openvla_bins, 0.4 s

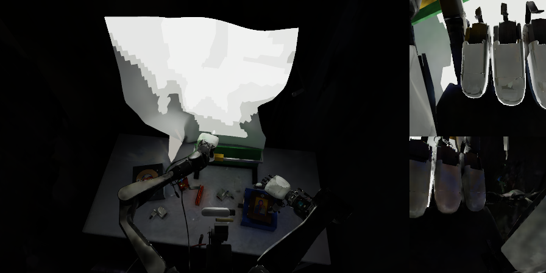R 266 276 1137, -69 55 47, 51 83 -23, 96, tips 38 133 71, 41 7 80, 26 76 7, 41 75 -8, 54 72 -21. L 35 95 1241, 62 51 60, 14 -82 55, 18, tips 46 -92 66, 45 -47 69, 25 -71 7, 30 -78 -18, 50 -69 -22. Camera 1288, -2 -56 -83

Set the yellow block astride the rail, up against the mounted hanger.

128 128 128 128 128 128 255 128 128 128 128 128 128 128 128 128 128 128 128 128 128 128 126 129 128 128 129 128 0 128 128 128 128 128 128 128 128 128 128 128 128 128 128 128
